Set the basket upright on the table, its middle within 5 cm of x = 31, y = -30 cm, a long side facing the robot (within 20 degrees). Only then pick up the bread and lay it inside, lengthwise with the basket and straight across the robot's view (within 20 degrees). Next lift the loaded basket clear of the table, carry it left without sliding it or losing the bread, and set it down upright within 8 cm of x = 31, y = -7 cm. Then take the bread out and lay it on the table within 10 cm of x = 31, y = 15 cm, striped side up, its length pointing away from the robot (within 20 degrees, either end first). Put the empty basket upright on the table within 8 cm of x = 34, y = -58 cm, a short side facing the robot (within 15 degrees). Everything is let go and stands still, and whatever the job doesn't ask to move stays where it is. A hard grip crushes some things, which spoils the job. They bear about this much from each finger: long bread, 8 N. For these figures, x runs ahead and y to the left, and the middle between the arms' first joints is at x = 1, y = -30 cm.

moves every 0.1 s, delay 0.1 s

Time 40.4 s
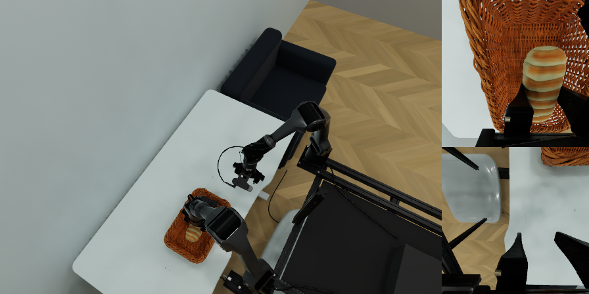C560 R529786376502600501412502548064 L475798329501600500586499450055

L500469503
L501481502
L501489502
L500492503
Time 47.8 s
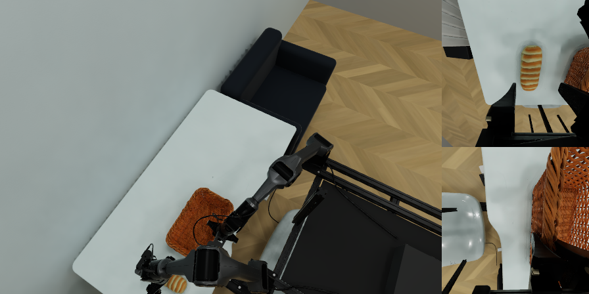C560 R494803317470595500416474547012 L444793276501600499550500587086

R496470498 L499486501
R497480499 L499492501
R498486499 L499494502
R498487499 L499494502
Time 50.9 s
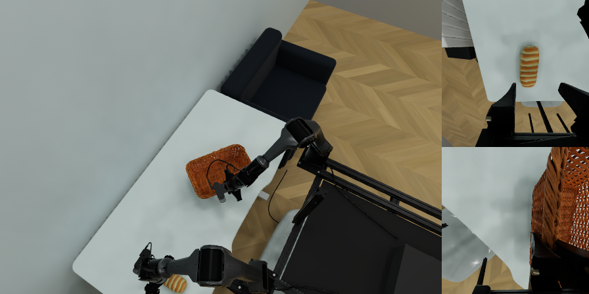C560 R506791368473595518461472588012 L444788276501600500551500586086

R514504544501514500490
R514504544501514500490
R514505544501514499490
R515505544501514499490
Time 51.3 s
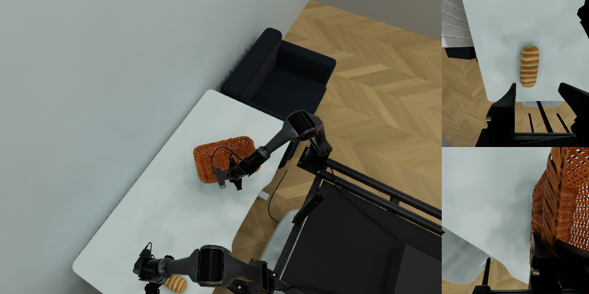C560 R509791382475594522477472593012 L444788276501600500551500586086

R515505544501514499490
R516505544501514499490
R516505544501514499490
R516505544501514499490
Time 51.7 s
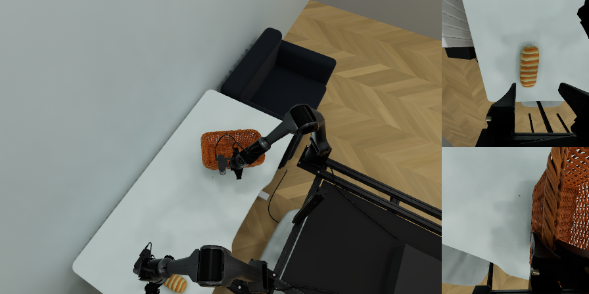C560 R512791396479594526492472596012 L444788276501600500551500586086

R516505543501514499490
R516505543501514498490
R516505541501514498490
R516506539501514498490
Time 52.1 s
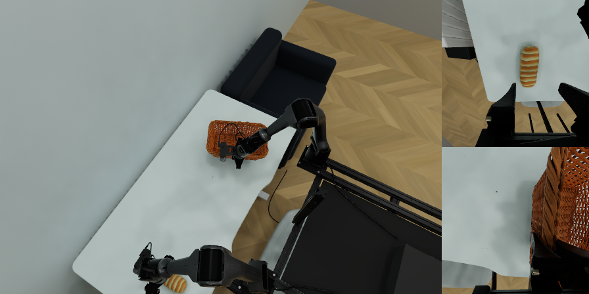C560 R515791410483594529509472596012 L444788276501600500551500586086

R516509534501514498490
R515512530501514498490
R513517520501514498490
R511523513501514498490
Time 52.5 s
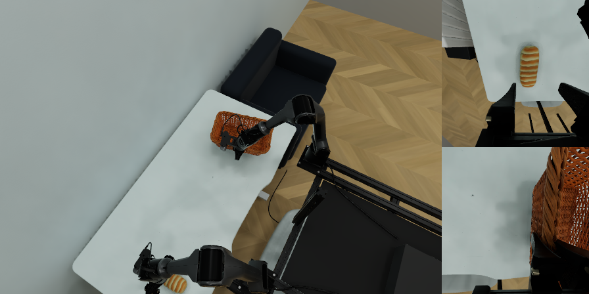C560 R518791420487594532525472593012 L444788276501600500551500586086

R510525507501514497490
R509523504500514497490
R507518502500514497490
R506516502501514497490
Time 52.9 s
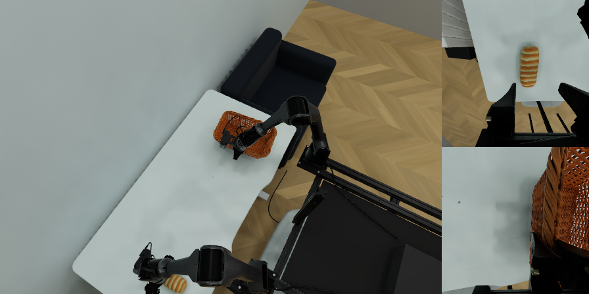C560 R519797422491594533538473588012 L444788276501600500551500586086

R507515502501511497490
R509515501501508496490
R510516501501505496490
R510516501501503496490
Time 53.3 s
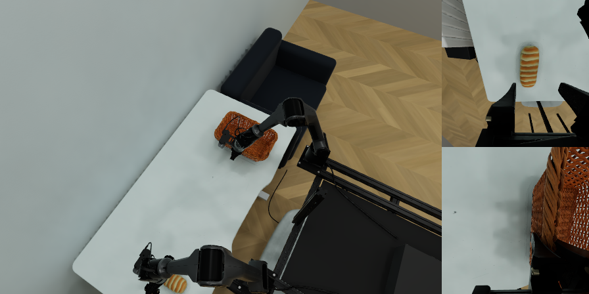C560 R518799423494594533548473584012 L444788276501600500551500586086

R509516501501501496490
R508516501501500496490
R507513500501499497490
R507511501501500497490
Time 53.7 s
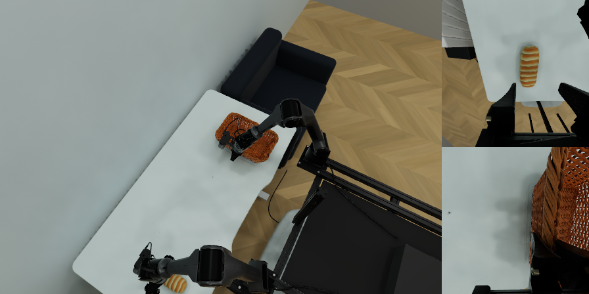C560 R519802423496594533549473583012 L444788276501600500551500586086

R507509501501500497490
R508508501501500497490
R508508501501500497490
R508508501501499497490
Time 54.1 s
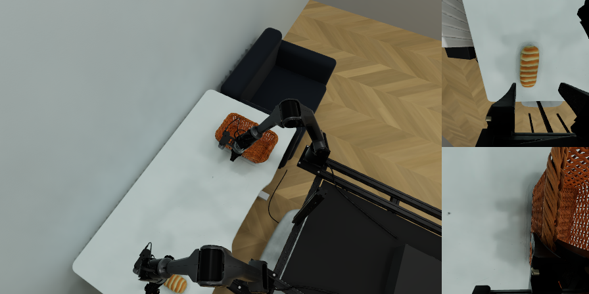C560 R519802423496594533549473583012 L444788276501600500551500586086

R507507500501499497490
R506505500
R505503500
R504501500
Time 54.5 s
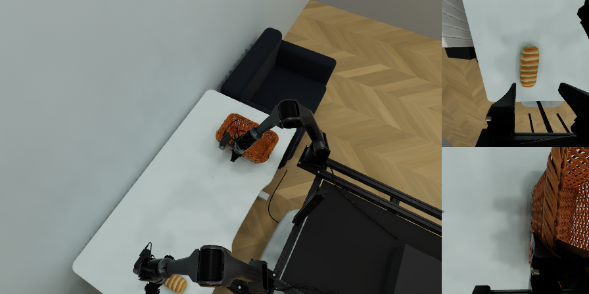C560 R520804423497594534549472583012 L444788276501600500551500586086

R502500500
hold
hold
R500500500500500500529
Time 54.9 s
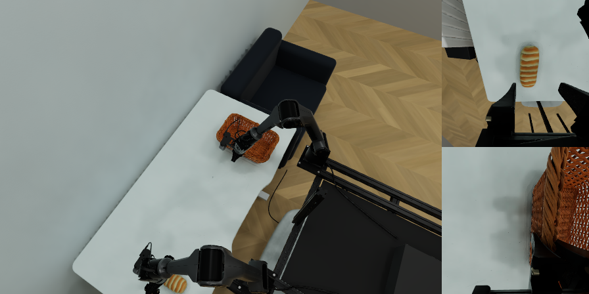C560 R520804423498594534548471583012 L444788276501600500551500586086

R500500500500500500529
R500500500500500500540
R500500500500501500525
R501490497500501500513
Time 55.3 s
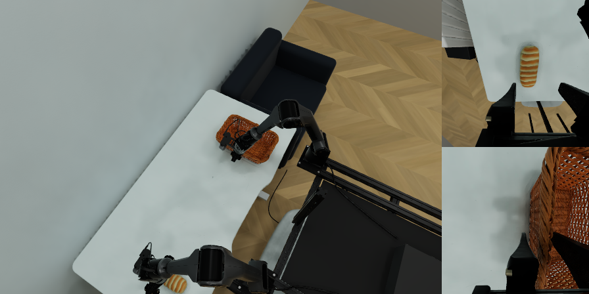C560 R520804423498594534548471583054 L444788276501600500551500586086

R501481493
R501469488
R500461483
R499461483
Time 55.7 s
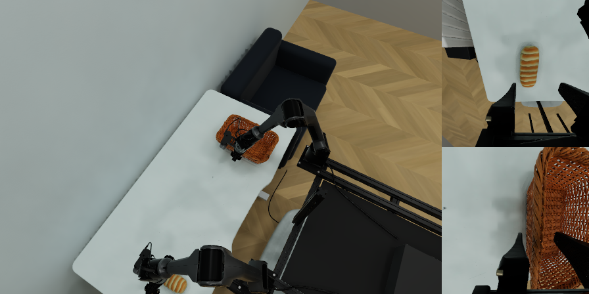C560 R522798422499594535549470582062 L444788276501600500551500586086

R498464485
R497477489
R497487493
R496494495
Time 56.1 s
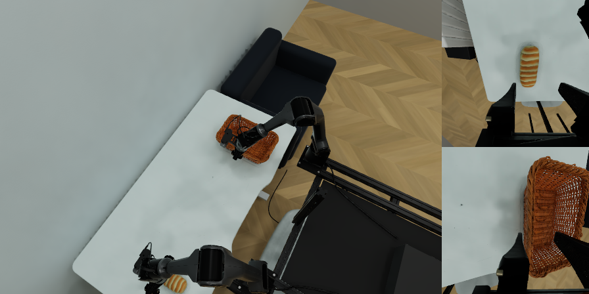C560 R522789418499593536549469582062 L444788276501600500551500586086

R496496496
R495496496
R495496496
R496496497
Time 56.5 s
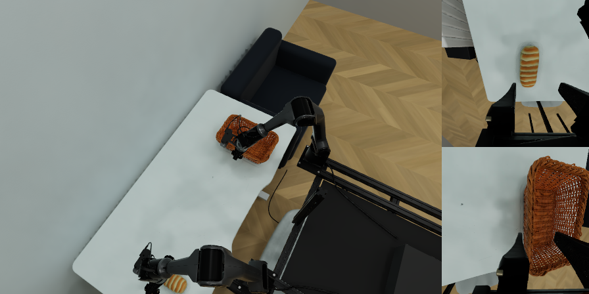C560 R522789418499594535549470582062 L444788276501600500551500586086

R497498498
R498499499
hold
hold
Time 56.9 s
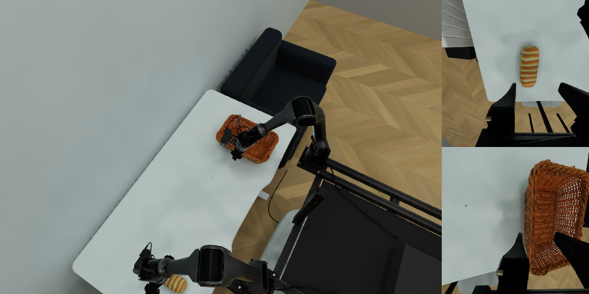C560 R521788417498594534549471582062 L444788276501600500551500586086

hold
hold
hold
hold
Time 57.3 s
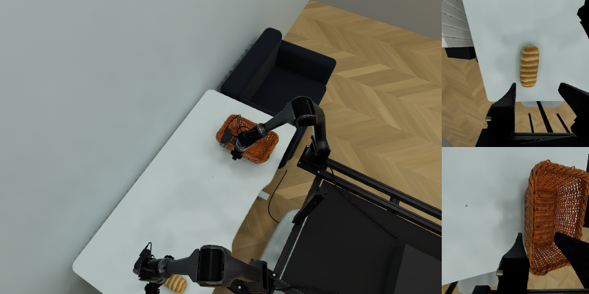C560 R521788417498594534549471582062 L444788276501600500551500586086

hold
hold
hold
hold
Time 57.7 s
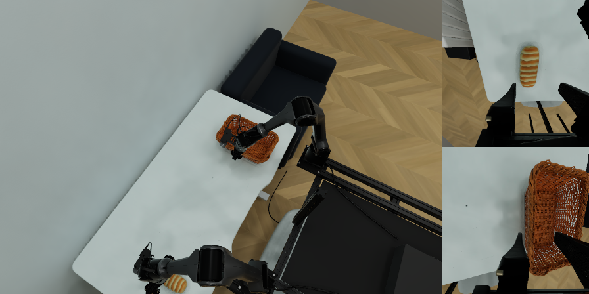C560 R521788417498594534549471582062 L444788276501600500551500586086

hold
hold
hold
hold
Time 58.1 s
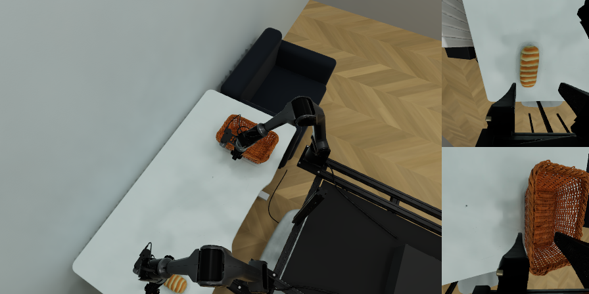C560 R521788417498594534549471582062 L444788276501600500551500586086

done
